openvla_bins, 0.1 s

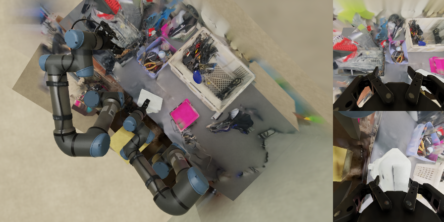R -142 -39 1248, 20 -38 90, 45 -78 -43, 80. L -272 -379 988, 35 -28 89, 69 72 -5, 88. Camera 1400, 0 -3 -100

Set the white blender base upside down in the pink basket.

127 129 128 128 128 128 234 128 128 128 128 128 128 255
